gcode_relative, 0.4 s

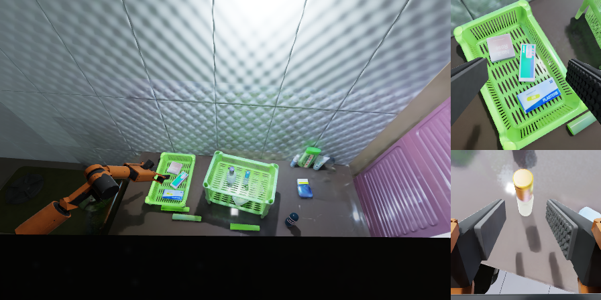R 150 -362 84, 55 13 -82, 22 -98 0, 41. L 489 286 188, 46 -31 -83, -56 -83 0, 72. Base. Camera 57 0 965, 59 0 -81, 1 -100 0

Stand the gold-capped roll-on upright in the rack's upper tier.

T1 G91 G1 X23.5 Y5.4 Z-33.6 A0.0 B-0.3 C-0.5 S33.3
T2 G91 G1 X0.0 Y0.0 Z0.0 A0.0 B0.0 C0.0 S72.6
